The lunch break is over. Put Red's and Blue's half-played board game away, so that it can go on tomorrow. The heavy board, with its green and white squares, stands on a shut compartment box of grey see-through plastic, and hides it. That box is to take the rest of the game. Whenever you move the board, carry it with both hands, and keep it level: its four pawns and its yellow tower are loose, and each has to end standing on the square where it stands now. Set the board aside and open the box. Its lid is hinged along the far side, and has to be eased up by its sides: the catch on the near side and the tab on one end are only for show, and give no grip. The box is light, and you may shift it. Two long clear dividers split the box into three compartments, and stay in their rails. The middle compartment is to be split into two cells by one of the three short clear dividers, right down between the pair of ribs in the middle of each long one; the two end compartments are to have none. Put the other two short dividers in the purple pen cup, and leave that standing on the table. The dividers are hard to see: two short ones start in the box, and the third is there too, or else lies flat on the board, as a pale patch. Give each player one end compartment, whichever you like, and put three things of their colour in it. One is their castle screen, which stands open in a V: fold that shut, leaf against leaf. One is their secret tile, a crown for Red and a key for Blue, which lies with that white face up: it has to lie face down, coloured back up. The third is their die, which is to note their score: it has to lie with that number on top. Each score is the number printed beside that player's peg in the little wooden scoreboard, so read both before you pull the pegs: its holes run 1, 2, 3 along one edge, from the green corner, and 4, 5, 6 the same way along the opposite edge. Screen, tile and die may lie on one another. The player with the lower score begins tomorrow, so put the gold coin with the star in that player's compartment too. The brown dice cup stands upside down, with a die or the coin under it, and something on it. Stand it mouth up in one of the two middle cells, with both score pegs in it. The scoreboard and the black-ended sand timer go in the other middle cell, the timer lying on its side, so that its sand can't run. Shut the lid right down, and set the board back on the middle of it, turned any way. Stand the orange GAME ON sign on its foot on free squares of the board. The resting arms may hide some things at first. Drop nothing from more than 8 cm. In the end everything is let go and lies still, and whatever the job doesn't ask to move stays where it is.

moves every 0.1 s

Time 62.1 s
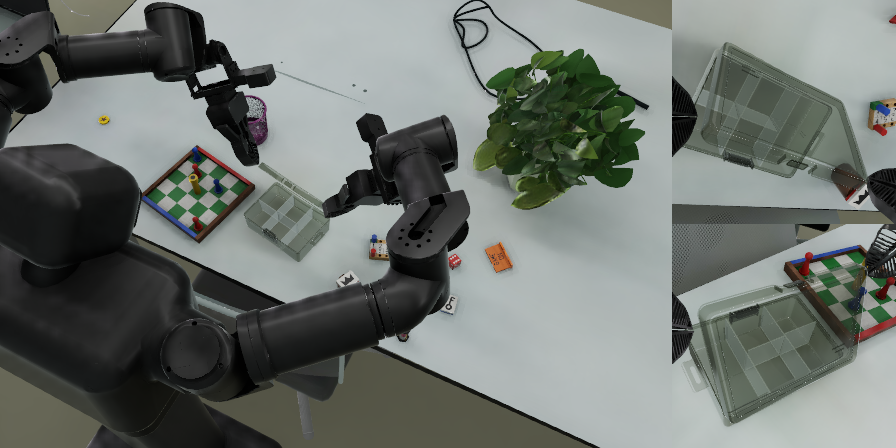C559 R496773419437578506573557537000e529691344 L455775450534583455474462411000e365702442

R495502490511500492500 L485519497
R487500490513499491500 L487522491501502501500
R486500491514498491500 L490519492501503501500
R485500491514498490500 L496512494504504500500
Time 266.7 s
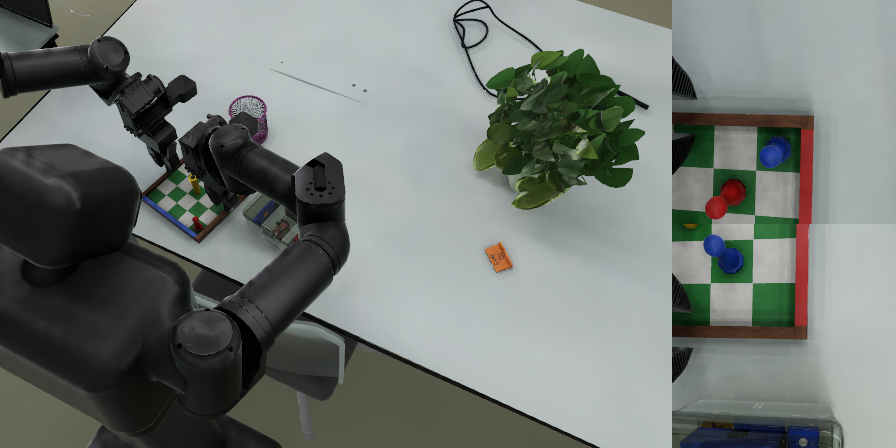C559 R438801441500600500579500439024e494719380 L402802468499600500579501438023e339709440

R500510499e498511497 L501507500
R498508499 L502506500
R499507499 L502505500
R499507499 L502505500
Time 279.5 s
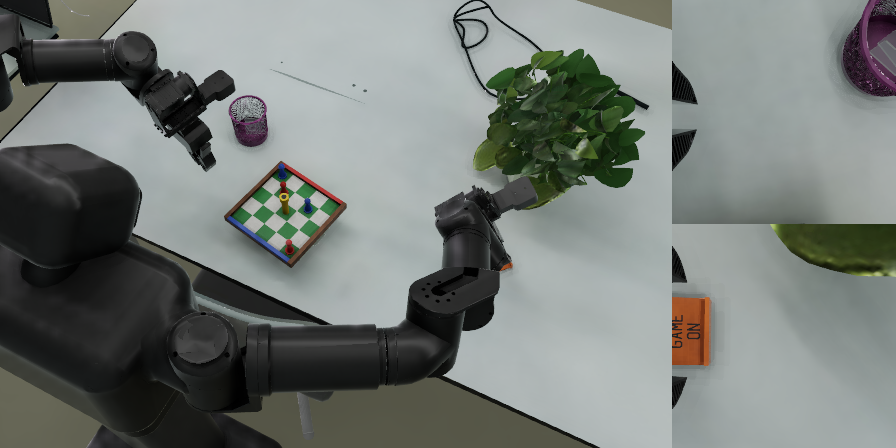C559 R587794412548587515530500405066e533705329 L428785458509599506570498428017e349702442

R501499500500500500514
R500499500500500500507
hold
hold
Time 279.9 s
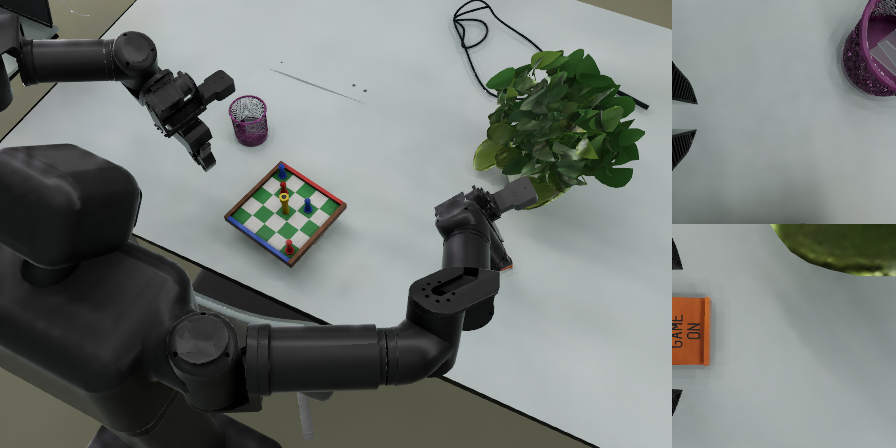C559 R587794412548587515530500405076e533705330 L428785458509599506570498428017e349702442

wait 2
R506510502
R511519504
R511522501
R507513499
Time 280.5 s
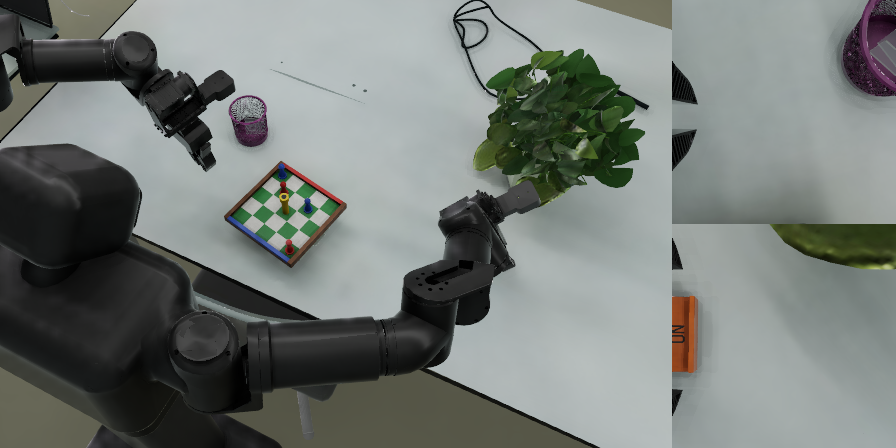C559 R590800413548586515530500405076e532708334 L428785458509599506570498428017e349702442

R504511499
R503512501
R503513500
R503510499
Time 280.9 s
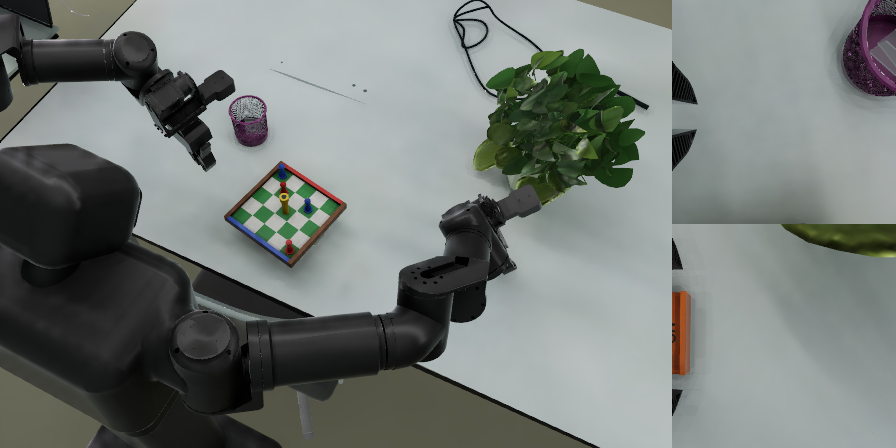C559 R592804414548586515530500405076e531710337 L428785458509599506570498428017e349702442

R502508499
R501507500
R501507500
R502508499
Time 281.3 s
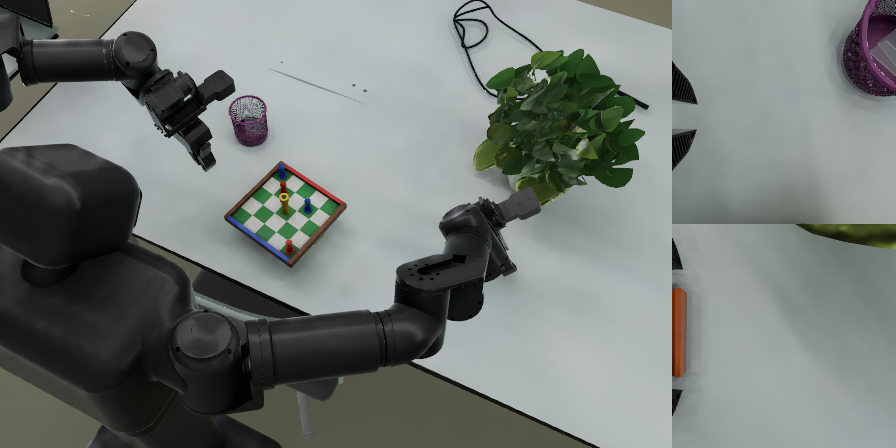C559 R593806414548586515530500405076e530711339 L428785458509599506570498428017e349702442

R502508499
R501505499
R499502500
hold
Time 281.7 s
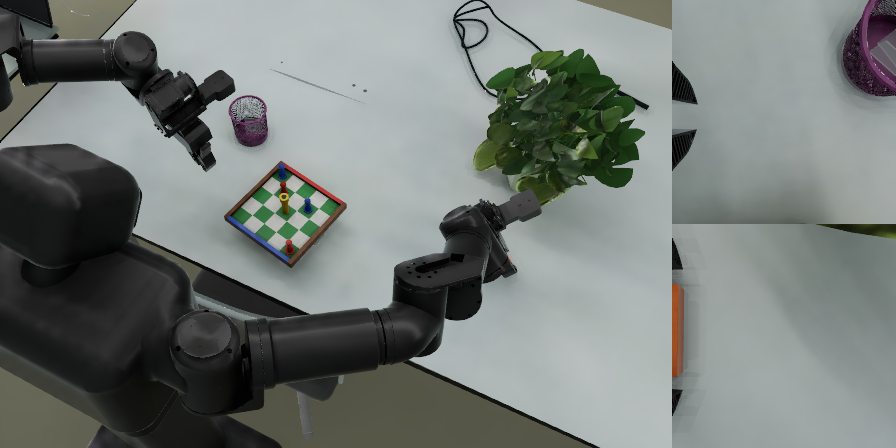C559 R593808414548586515530500405076e530712339 L428785458509599506570498428017e348702442

hold
R500501500500500500475 L509488496501499495500
R500501500500500500475 L517476491501498489500
R500501500500500500480 L516478492501498490500
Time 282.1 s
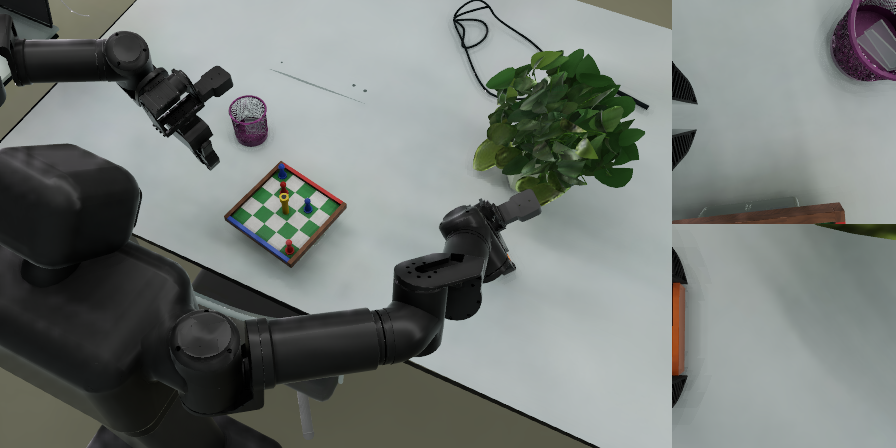C559 R593808414548586515530500405060e530712339 L432780455517598506571492430017e345702442

R500501499500500500492 L515477493502497490500
R500501499500500500492 L519473491502497488500
R500501499500500500492 L515478492501498490500
R490490501502501503490 L516483491501498490500
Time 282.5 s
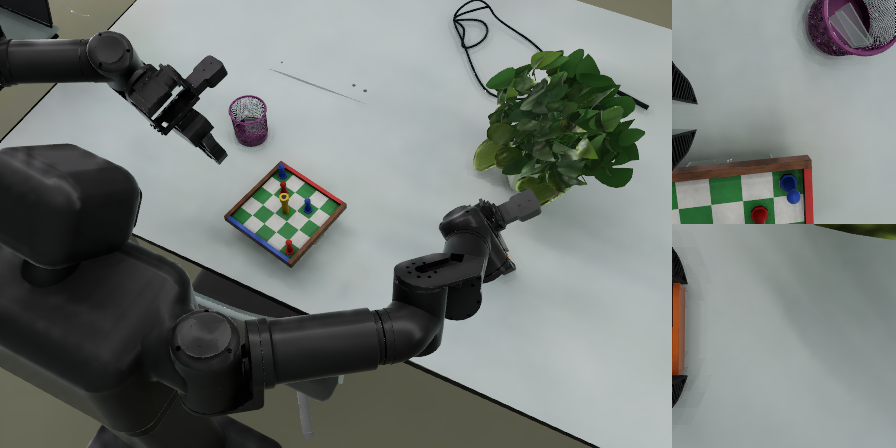C559 R592807414547587515530500405060e530711339 L439771453532594509572483432017e340701441

R480478502503503506490 L520483489501496488500
R482475506504502505490 L518485489500497490500
R476481509505502506490 L518492489500498492500
R469487506506504509490 L521495489501498491500
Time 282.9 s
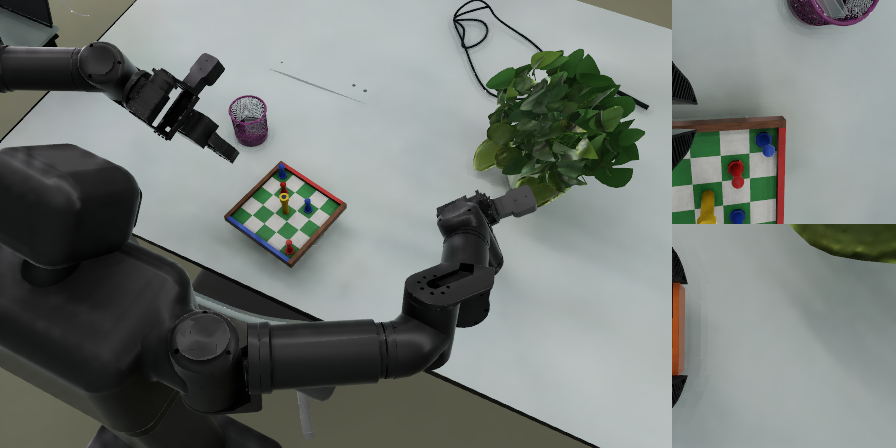C559 R583800415540590518525508403060e532708332 L447766449544589512571473435017e337703440

R465486507506504510490 L522496485501498490500e499516498
R479490505504502506490 L513497490500498494500e499513498
R479490506504501506490 L514500490500498494500
R472489505505503508490 L521499490501497491500
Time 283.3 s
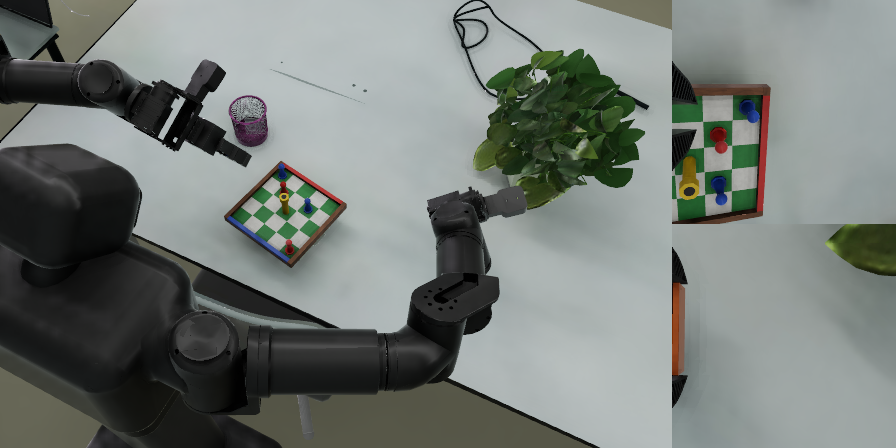C559 R572797416530593522519517403060e533706327 L454765445554583516570466438017e337708439

R466486507506504510490 L525501483500498490500
R478490505504502506490 L515501488500499494500
R480490505504502505490 L515501489500499494500
R472488505505504508490 L522500489501498491500
